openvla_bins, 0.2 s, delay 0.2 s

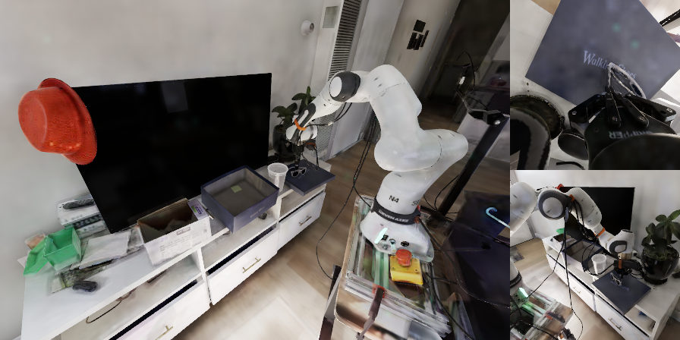R 277 -20 1326, 4 88 47, -30 46 -84, 2. Camera 742, 3 -85 -53

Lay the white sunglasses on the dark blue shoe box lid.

128 128 128 128 128 128 0
